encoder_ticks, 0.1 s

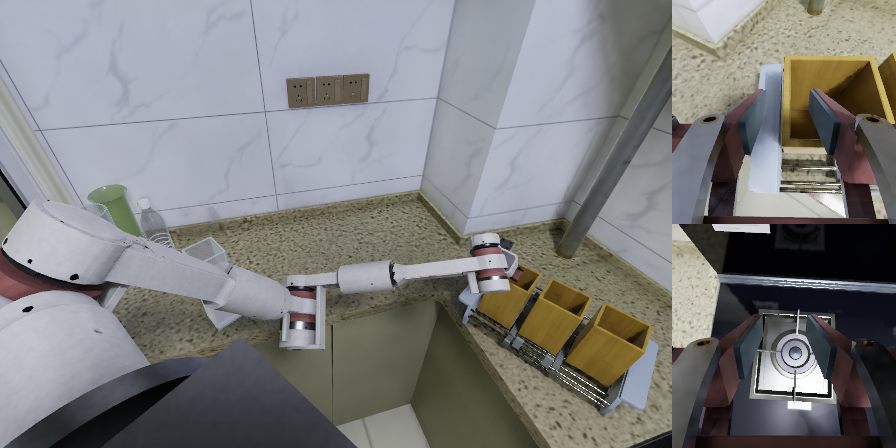R joints 142 -72 -87 -97 0 118 16, 656 -506 237, 48 -28 -83, -50 -86 0, 40. L joints -128 -94 144 -85 7 81 -52, 790 99 161, 71 -5 -70, -7 -100 0, 39. Torso joints 601. Base. Head 41 37. Camera 94 36 728, 60 52 -60, 65 -76 0
3669,1233,1056,947,2045,3390,2232,40,593,979,3689,1086,2125,2970,1455,39,601,0,0,2048,2511,2471

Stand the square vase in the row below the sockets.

3669,1233,1056,947,2045,3390,2232,41,591,979,3689,1068,2121,2989,1457,40,601,0,0,2048,2510,2470
